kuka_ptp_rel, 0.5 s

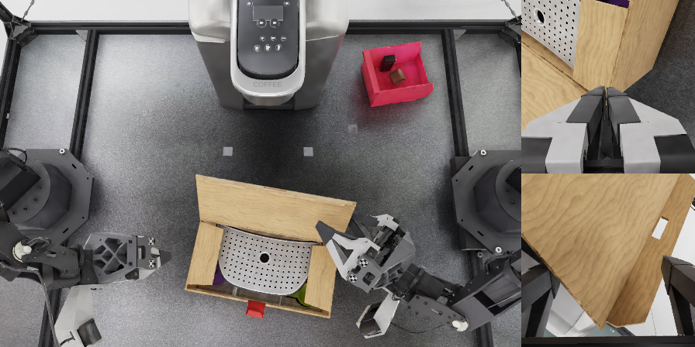R joints 45 5 45 -89 79 8, -66 -98 189, 62 77 -17, -44 52 73, 71. L joints -41 -23 51 43 41 16, -122 170 161, 6 -64 -77, -7 76 -64, 0. Camera -165 1 815, 27 2 -96, 1 -100 -2

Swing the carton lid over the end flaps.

R: PTP_REL {A1 3.82, A2 8.32, A3 -6.38, A4 -0.86, A5 8.11, A6 -9.72}
R: GRIP(71.0)
